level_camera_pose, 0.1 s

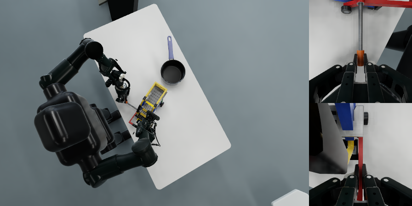R -50 1453 54, 2 100 3, 83 0 -56, 7. L -197 1467 228, 6 90 -42, -52 -33 -79, 15. Camera 1512, 0 99 14, 100 0 0
R487863264502600503583500444007 L451867307506590458448467421015

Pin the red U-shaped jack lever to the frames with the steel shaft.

R487863263502600503583500445000 L455867304506590457448467422000
